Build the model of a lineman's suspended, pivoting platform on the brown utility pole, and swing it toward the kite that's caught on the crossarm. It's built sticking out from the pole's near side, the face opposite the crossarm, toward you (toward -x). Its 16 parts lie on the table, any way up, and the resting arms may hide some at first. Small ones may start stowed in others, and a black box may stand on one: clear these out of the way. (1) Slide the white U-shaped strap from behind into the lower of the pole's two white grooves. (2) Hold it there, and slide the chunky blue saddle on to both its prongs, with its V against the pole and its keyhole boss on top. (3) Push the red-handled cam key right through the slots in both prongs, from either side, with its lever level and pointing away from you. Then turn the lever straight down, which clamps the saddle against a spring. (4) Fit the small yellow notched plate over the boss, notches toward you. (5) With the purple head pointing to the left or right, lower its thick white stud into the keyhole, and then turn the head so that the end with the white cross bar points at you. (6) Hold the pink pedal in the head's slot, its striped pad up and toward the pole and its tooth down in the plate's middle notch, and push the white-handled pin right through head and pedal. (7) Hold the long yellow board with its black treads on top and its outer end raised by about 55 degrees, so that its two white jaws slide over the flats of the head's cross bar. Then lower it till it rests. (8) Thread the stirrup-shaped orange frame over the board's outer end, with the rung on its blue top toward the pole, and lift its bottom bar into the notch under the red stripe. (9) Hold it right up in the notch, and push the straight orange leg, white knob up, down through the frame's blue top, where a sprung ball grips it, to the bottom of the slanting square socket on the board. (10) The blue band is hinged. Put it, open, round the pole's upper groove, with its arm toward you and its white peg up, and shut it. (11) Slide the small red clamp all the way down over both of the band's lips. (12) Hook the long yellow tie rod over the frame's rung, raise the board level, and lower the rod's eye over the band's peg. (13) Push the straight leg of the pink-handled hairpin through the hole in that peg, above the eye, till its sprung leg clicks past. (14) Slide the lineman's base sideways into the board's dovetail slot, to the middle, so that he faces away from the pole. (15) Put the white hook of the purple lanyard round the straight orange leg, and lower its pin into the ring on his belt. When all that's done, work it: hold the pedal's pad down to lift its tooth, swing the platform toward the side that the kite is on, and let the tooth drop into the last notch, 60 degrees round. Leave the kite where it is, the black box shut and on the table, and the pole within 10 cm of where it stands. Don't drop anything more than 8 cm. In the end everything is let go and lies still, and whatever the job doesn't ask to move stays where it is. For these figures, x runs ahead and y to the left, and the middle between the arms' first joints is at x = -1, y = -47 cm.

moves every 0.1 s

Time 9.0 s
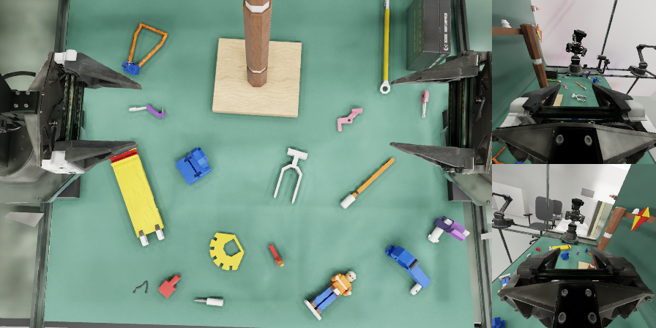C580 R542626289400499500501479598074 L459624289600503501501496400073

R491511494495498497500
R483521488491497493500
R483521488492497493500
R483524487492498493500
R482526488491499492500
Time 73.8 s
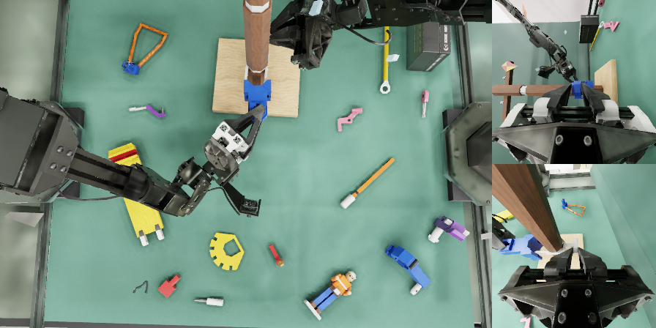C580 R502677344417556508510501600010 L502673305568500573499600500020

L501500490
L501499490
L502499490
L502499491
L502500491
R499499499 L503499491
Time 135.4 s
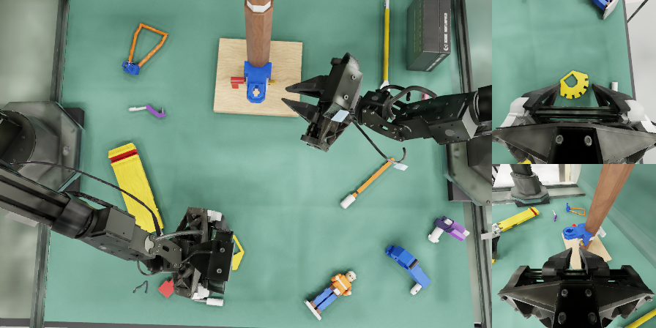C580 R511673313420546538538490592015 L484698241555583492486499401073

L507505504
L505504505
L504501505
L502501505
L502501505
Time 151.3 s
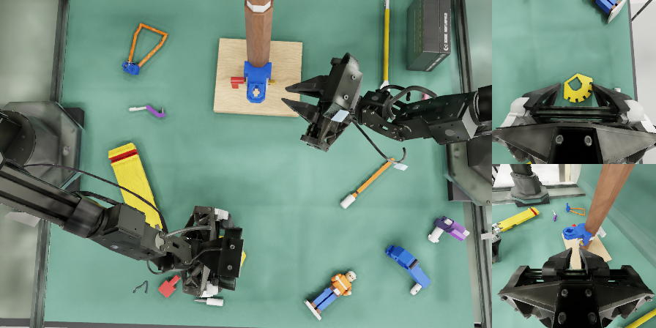C580 R511673313420546538538490592015 L487699242554584493489498401072

hold
hold
hold
hold
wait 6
L494494500
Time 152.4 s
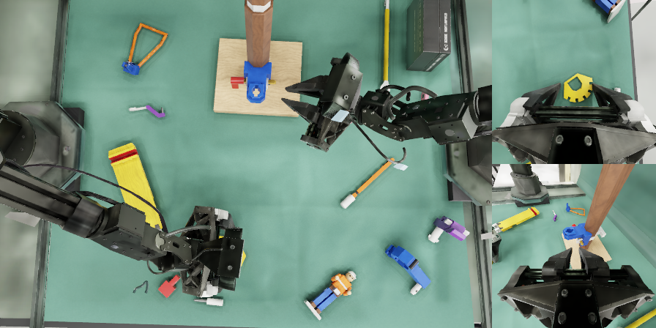C580 R511673313420546538538490592015 L487699242554584493488499401073

L490487500
L484477501
L481470500
L481468499
L482471500
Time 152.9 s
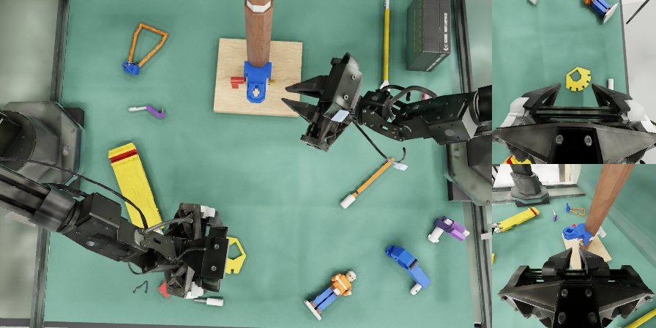C580 R511673313420546538538490592015 L481690243554584493488500401073

L487481500
L493490499
L496496499
L497497499
L497497499
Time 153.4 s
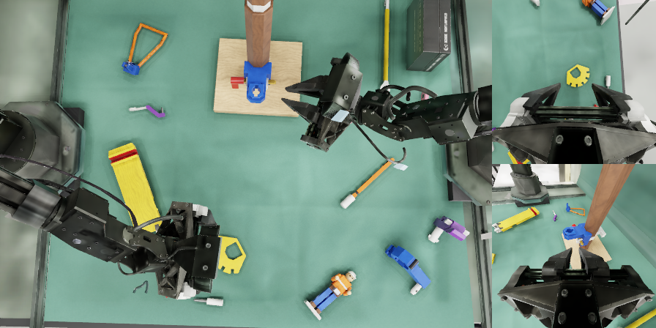C580 R511673313420546538538490592015 L479687243554584493489499401073

L498497499
L498497498
hold
hold
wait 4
L506507499
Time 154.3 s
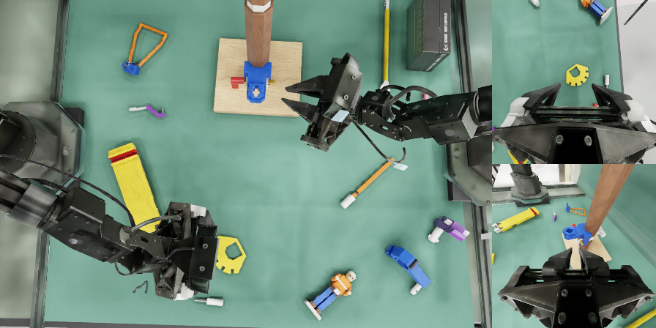C580 R511673313420546538538490592015 L479686242554584493488499401073

L512515497
L516522497500502500500
L518520497
L516515499
L514513500
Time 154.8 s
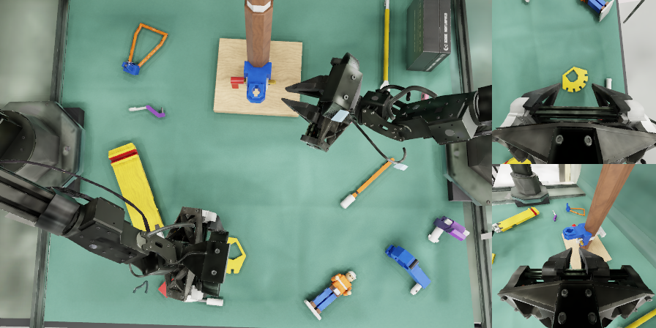C580 R511673313420546538538490592015 L482693240554584491486498401073

L513511501
L512511502
L512509502
L511508502
L511507502
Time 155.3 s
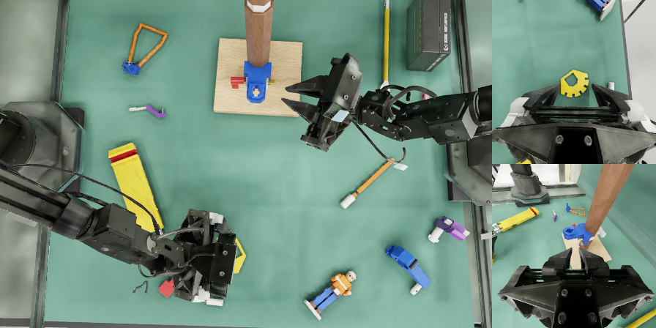C580 R511673313420546538538490592015 L485697240554584491486498401073

L511507503
L510507502
L508505503
L507503503
L507502503
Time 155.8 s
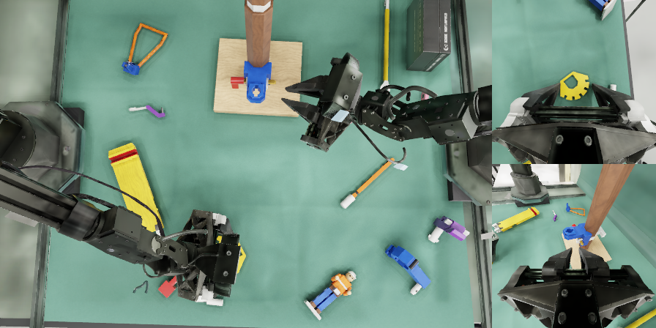C580 R511673313420546538538490592015 L486699239554584491485498401073

L506502503
L506501503501499500482
L506501503501499500482
L504502503501499500489
L503501502
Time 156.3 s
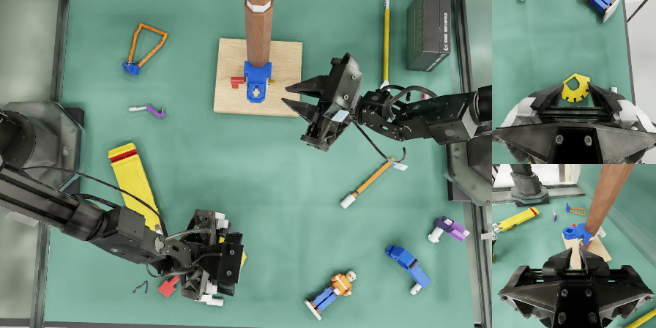C580 R511673313420546538538490592015 L487699240554584492486499401056

L501502502
L500501501
L500501502
hold
hold
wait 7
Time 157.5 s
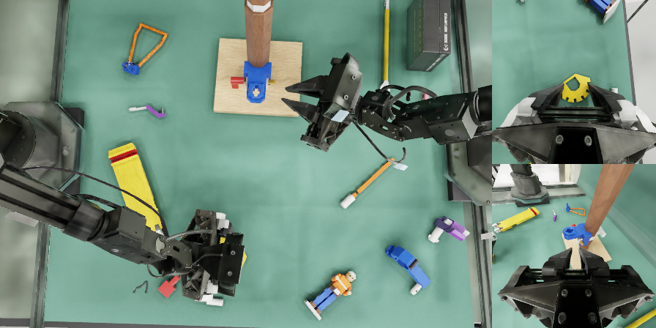C580 R511673313420546538538490592015 L488699240554584492486499401055

L500500501500500500519
L500501501500500500519
L499501501500500501512
hold
hold
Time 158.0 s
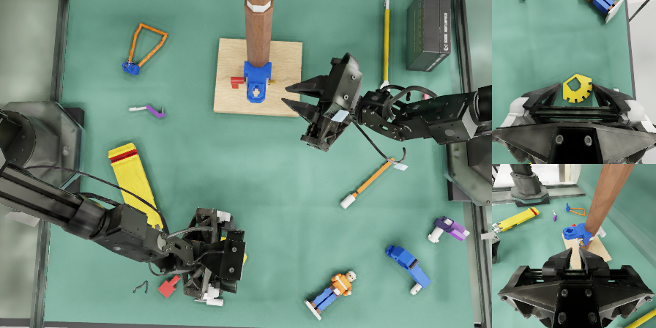C580 R511673313420546538538490592015 L488699240554584492488498401073

L499499498
L499499498
L499500498
L499499498
L499499497
